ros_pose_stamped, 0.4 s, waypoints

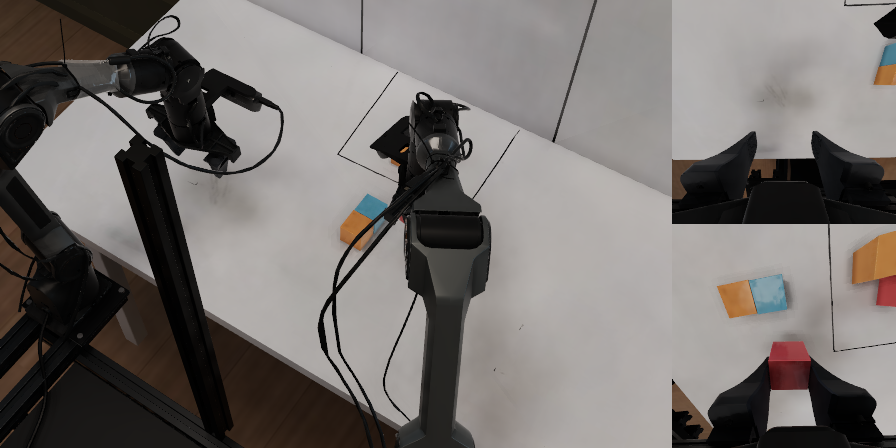R 383 -80 77, -2 0 -100, 98 -17 -2, 40. L 255 243 135, 7 -1 -100, -2 -100 1, 72. Camera -371 -396 1270, 47 29 -84, 53 -85 0
right_pose: {position: {x: 0.3830, y: -0.0798, z: 0.0775}, orientation: {x: -0.766, y: -0.642, z: 0.009, w: 0.008}}
right_gripper: {position: 0.0396}
left_pose: {position: {x: 0.2551, y: 0.2431, z: 0.1355}, orientation: {x: 0.999, y: -0.012, z: 0.033, w: 0.007}}
left_gripper: {position: 0.0720}

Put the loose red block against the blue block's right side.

right_pose: {position: {x: 0.3800, y: -0.0601, z: 0.0753}, orientation: {x: -0.731, y: -0.682, z: 0.009, w: 0.002}}
right_gripper: {position: 0.0000}
left_pose: {position: {x: 0.2551, y: 0.2433, z: 0.1354}, orientation: {x: 0.999, y: -0.012, z: 0.033, w: 0.006}}
left_gripper: {position: 0.0723}
